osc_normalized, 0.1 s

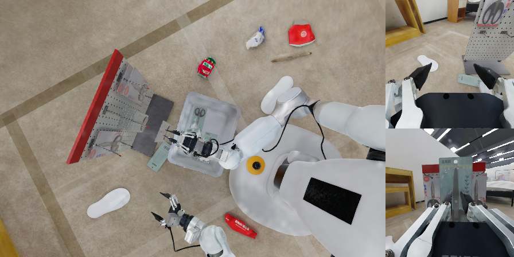R 559 9 460, 95 -1 31, 0 -100 -3, 19. L 505 324 309, 90 0 -43, 0 -100 0, 95. Camera 465 -18 1184, 1 -4 -100, -93 -37 0

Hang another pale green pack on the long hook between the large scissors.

[0.009, 0.003, -0.006, 0.000, 0.006, 0.002, 0.88, 0.000, 0.000, 0.000, 0.000, 0.000, 0.000, -0.99]
